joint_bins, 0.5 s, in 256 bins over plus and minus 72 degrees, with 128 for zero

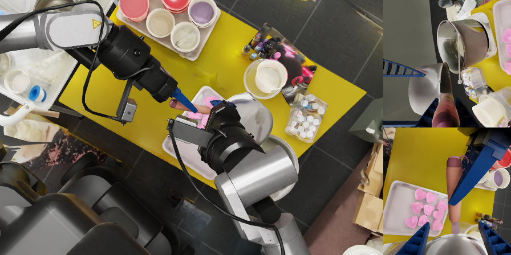R joints -115 -57 72 -94 64 -71 41, 391 33 287, 13 45 -88, 86 40 33, 60. L joints -99 89 -92 -105 -9 -48 91, 384 79 263, 7 -88 -47, 9 48 -87, 20. Camera 321 17 1287, 3 3 -100, 69 -73 0

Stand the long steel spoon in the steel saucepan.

128 114 120 127 121 115 121 154 124 148 120 129 133 117 69 0
